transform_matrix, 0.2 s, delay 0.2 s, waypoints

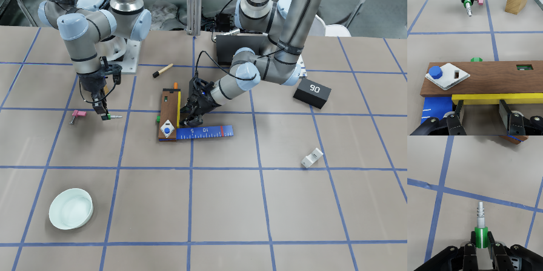R 379 -307 65, 32 6 -94, 92 23 33, 20. L 354 -36 26, 0 -67 -74, -100 0 0, 56. Camera 891 -2 803, -51 5 -86, 1 100 5
right matrix: -0.236 0.917 0.322 0.379 0.972 0.228 0.061 -0.307 -0.017 0.327 -0.945 0.065; gripper: 0.020
left matrix: -0.005 -1.000 -0.001 0.354 -0.744 0.005 -0.669 -0.036 0.669 -0.003 -0.744 0.026; gripper: 0.056

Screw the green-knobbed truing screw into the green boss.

right matrix: -0.078 0.925 0.373 0.358 0.983 0.009 0.182 -0.206 0.165 0.380 -0.910 0.031; gripper: 0.000
left matrix: -0.003 -1.000 -0.003 0.354 -0.744 0.004 -0.668 -0.036 0.668 0.001 -0.744 0.026
